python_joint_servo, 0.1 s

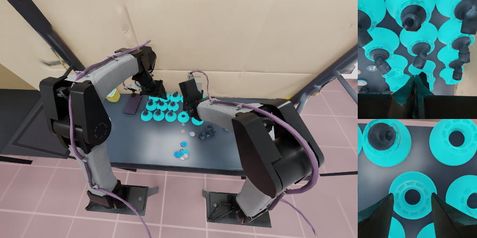R joints 28 113 66 -1 20 20, 436 -46 41, 73 0 -69, 1 -100 1, 41. L joints -10 122 104 -62 8 -90, 432 93 96, 13 -16 -98, 97 -17 16, 0. Camera 66 -19 587, 46 6 -89, 7 -100 -3
right.servo_j([0.497, 1.964, 1.154, -0.013, 0.356, 0.350])
right.gripper.move(0.041)
left.servo_j([-0.177, 2.131, 1.810, -1.090, 0.139, -1.570])
left.gripper.move(0.000)

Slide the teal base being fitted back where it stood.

right.servo_j([0.498, 1.988, 1.190, -0.026, 0.350, 0.350])
right.gripper.move(0.037)
